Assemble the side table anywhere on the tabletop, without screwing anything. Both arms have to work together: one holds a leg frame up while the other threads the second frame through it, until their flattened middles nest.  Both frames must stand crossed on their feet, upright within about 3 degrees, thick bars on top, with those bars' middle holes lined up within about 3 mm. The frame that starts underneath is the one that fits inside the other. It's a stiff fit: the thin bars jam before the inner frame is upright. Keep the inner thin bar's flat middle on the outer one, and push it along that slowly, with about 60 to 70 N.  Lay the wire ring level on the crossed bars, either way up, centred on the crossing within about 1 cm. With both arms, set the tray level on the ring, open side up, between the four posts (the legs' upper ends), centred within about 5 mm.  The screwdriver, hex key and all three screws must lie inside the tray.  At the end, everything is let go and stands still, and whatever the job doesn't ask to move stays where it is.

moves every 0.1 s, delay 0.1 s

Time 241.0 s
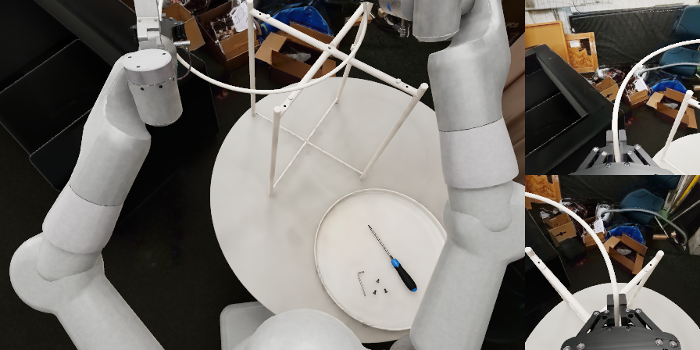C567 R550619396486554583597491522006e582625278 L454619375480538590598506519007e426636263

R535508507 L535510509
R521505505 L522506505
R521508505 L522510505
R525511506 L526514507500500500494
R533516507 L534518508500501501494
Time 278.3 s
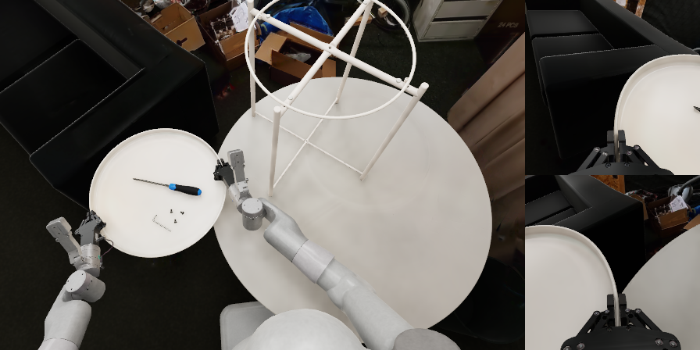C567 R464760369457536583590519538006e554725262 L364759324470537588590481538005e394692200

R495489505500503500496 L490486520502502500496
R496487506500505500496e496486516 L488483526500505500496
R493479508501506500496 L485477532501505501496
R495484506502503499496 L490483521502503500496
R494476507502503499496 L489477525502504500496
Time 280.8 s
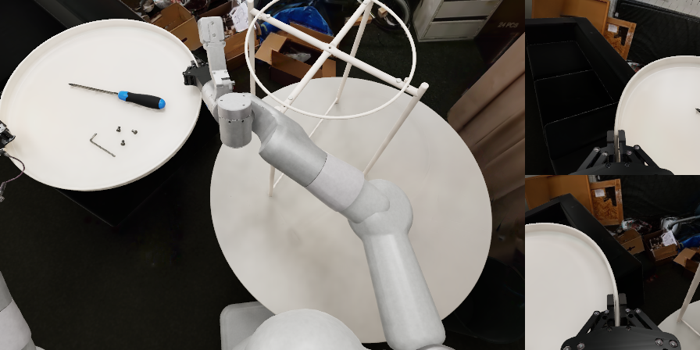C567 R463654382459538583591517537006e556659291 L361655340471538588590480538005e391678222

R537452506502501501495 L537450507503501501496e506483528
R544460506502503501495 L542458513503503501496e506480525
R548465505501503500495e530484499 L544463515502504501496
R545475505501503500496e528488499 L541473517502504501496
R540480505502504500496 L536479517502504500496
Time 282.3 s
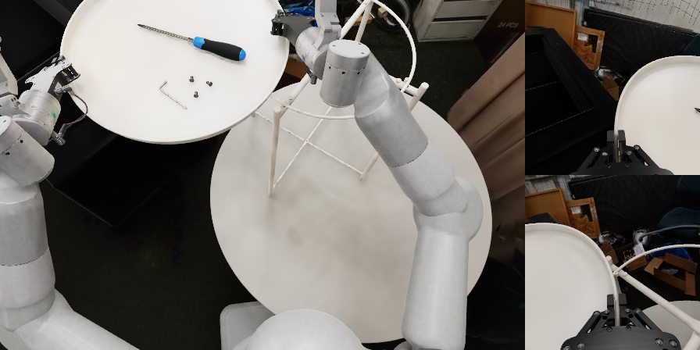C567 R513627388470535589595517525006e584650290 L407629359483535592594479526005e400662246

R523500503500502500496 L521496510500502501496e505490506
R529500504500502500496 L527497513500502501496e507488508
R537500505500503500496e517509497 L535497516501503501496
R523500503e510508499 L522497510
R522502504500502501496 L522498509500502500496
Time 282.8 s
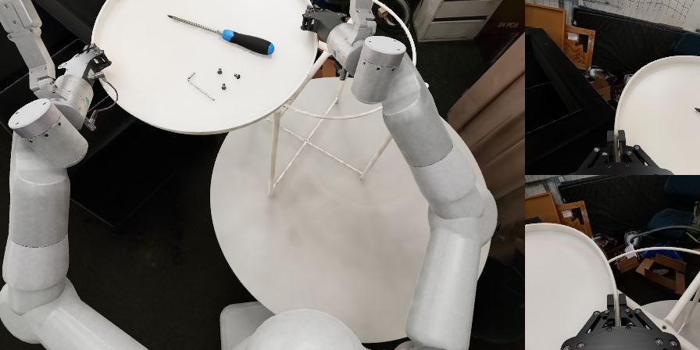C567 R527627390474535590596517521006e592652288 L420628366486535593595480522005e405659252

R529503505 L528498512500502500496
R538502506500502500496 L536499515501503501496
R524501503 L523499509
R523501504 L523499508e508492506
R529503506500501500496 L529499510500501500496e511490509
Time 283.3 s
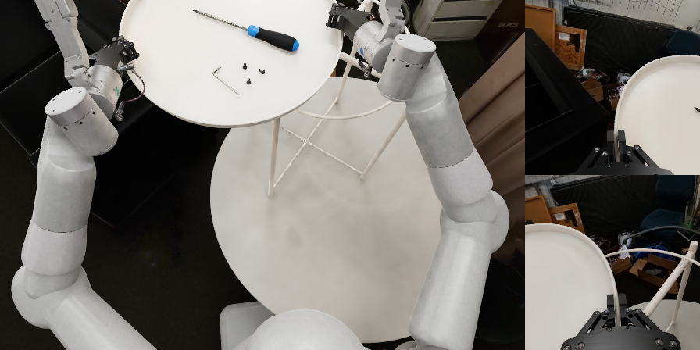C567 R540627392476535591597517519006e598654287 L432628371489534593596480519005e410657258

R538503507 L537499512
R524502505 L523498507
R524502505 L524499506
R529503507 L529499508
R538505509 L539500509
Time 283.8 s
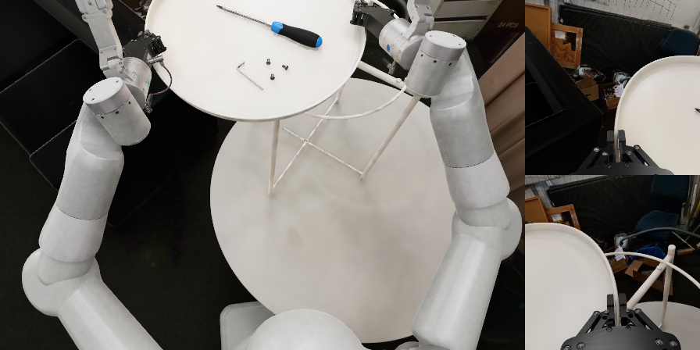C567 R553628395477534591597517518006e604655284 L445629376490535593596479518005e416654263

R524504505 L524499505
R524504505 L524500505e509491504
R529505507 L529500506e514489506
R538505509e513494490 L538500507
R524503506e509493492 L525499504
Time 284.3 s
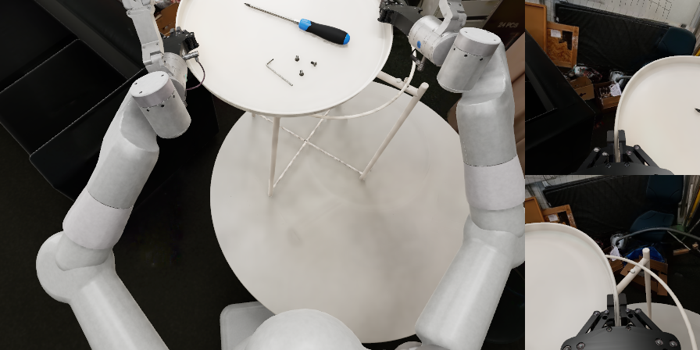C567 R567630399476535591597518518006e609655281 L459631379490535593596479519005e423652268

R525502505 L525500503
R528503508500499501496 L530501504501499501496
R537506509 L539503505e524488508
R524503505 L524501502e513487502
R519504505500499501496 L520501501501499502496
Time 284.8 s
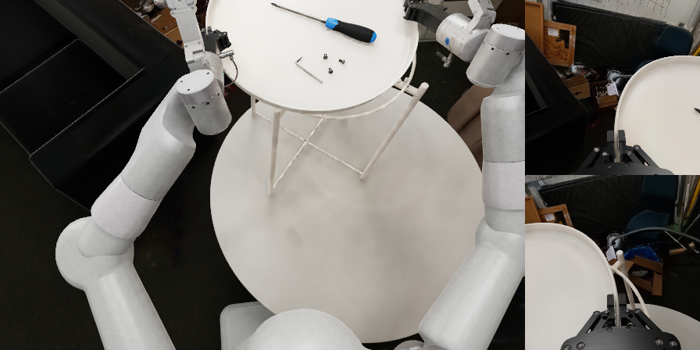C567 R582633403476535591597518518006e613653278 L473633382489535593596480519005e432649272

R520506506 L521503502
R523507506499499500496 L524505502
R518505505e501492497 L519504501500499500496
R514504504 L515503501e510490500
R509501502 L510501501e505488498
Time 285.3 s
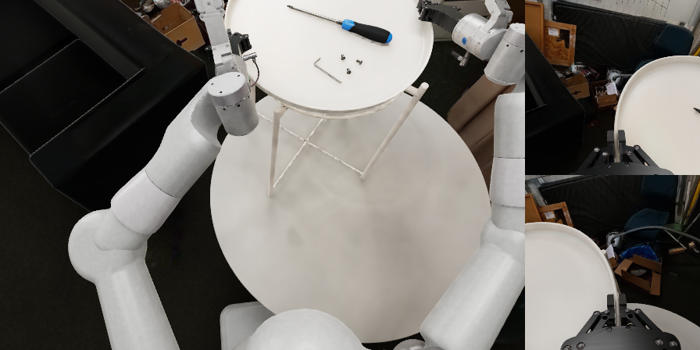C567 R590636406475536590596518520005e614651277 L483636383487536593596480521005e438648274

R506501501501499501496 L507499500
R505503501 L506502500
R505505501 L506504500
R504506501 L505505500
R504506501 L505504500e502492498
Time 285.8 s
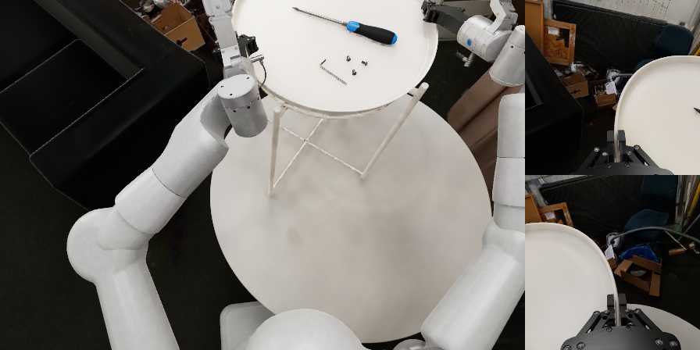C567 R593638407474535590596518521006e615651277 L485637383487535593596480521005e440645274

R504506501 L505504500e502490497
R503505501 L504501500
R502504501 L503500500
R502502501e500496499 L503499500
Re500495499 L502498500
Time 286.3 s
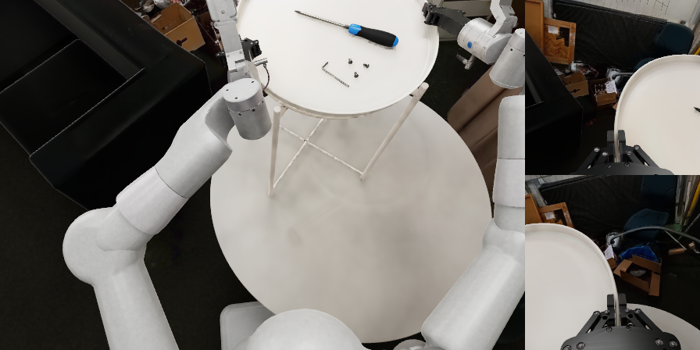C567 R594640408474535590596518521005e615652276 L487640383487536592596480522005e440644273

R502499499 L502498500
L502498500
L502498500
L501498500
hold
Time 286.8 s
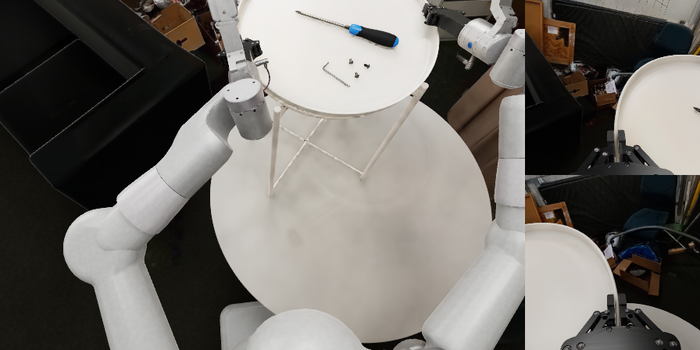C567 R595640408474535590596518521005e615651276 L487640383487535593596480521005e440644273

hold
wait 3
R499504501497499500496 L500503501497499500496
R500508501494499499496 L500507501495499499496
R499508501495500499496 L499508501496499499496
R498507501 L499508501497500499496
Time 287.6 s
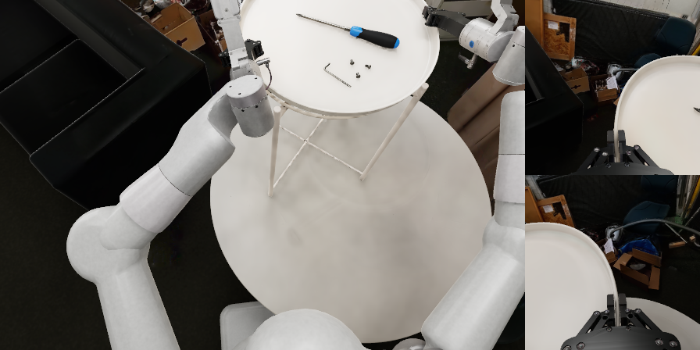C567 R595642408473539588596519521006e614650277 L488641383486539591596481522005e441643274

R499509501 L500511500
R499511501499500499496 L500512500
R500511500 L500512500
R500510500 L500511500498500500496
R499508500 L500509500
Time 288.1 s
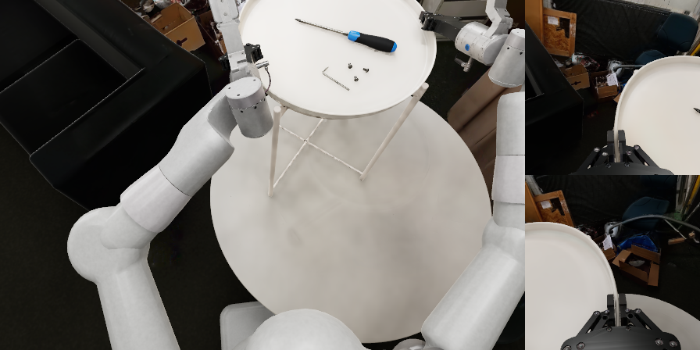C567 R595646408474541587596519520006e614651277 L488645383487540590596481523005e441645274

R499506501 L500508500
R499506501e500498499 L500509500
R499505501e500497499 L500508500
R500503500 L500508500
R500503500 L500508499e497498499
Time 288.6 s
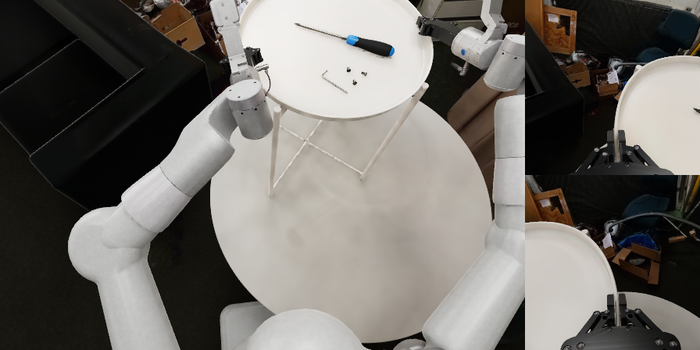C567 R595649408473541587596519520005e615651276 L488647383487541590595481523005e441645274

R500503500 L500507499e498497499
R499502500 L500503500
hold
hold
hold
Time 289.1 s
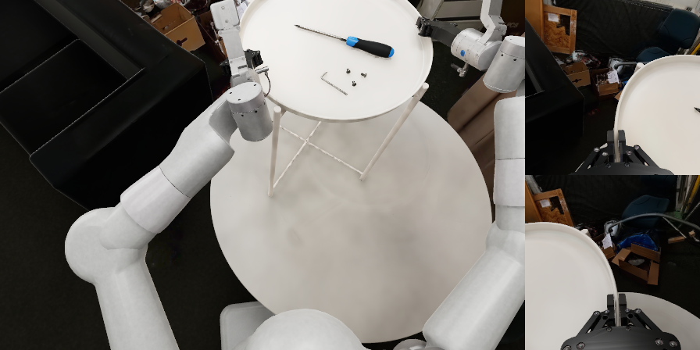C567 R595649408474541587596519520006e616652276 L488649383487541590595481523005e440645274

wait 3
R500502500499500500514 L500502500500500500514
R500502500499500500514 L500502500500500500514
R500502501499500500511 L501502499500500500511
L501501499
R506490495 L496489492501502500500
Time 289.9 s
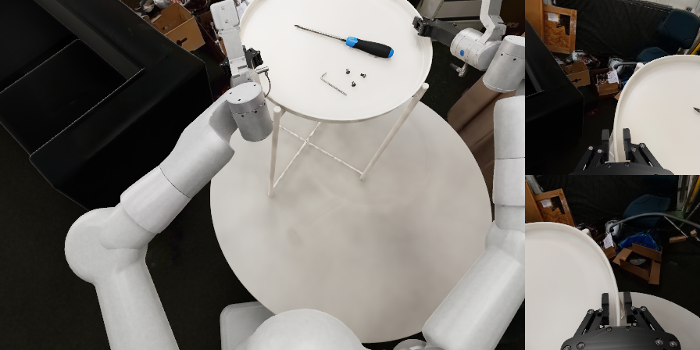C567 R595649408473541587596519521018e616651276 L488649383487541590595481523017e439645273

R512478489 L491477484503505501500
R519474485 L487475480507510502500
R525479484 L488483479510515502500
R529486483 L486492479510516502500
R530488482 L487497481509516502500
